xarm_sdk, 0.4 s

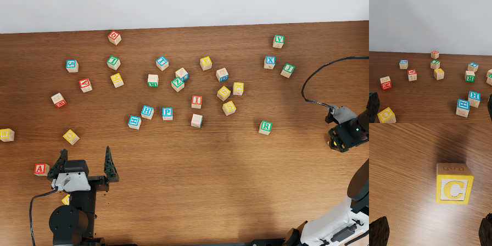R 283 -429 72, -2 2 -100, 35 -94 -3, 63. L 242 252 196, 100 2 -5, 2 -100 2, 101. Camera 24 20 910, 37 -1 -93, -4 -100 -1
right.set_servo_cartesian([283.2, -428.9, 71.7, -178.3, 0.8, 20.4])
right.set_gripper_position(529)
left.set_servo_cartesian([242.1, 252.3, 195.7, 159.1, -86.8, 21.9])
left.set_gripper_position(850)

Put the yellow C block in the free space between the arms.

right.set_servo_cartesian([288.4, -435.5, 74.4, -179.2, 0.6, 20.6])
right.set_gripper_position(526)
